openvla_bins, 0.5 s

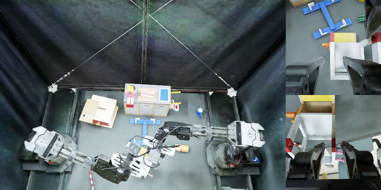R 52 309 1016, -23 78 58, 90 40 -18, 32. L -52 312 1003, 21 -1 98, 90 40 -19, 33. Camera 1245, 2 -44 -90

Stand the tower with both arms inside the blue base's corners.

127 132 132 128 128 128 124 130 128 133 128 128 128 128
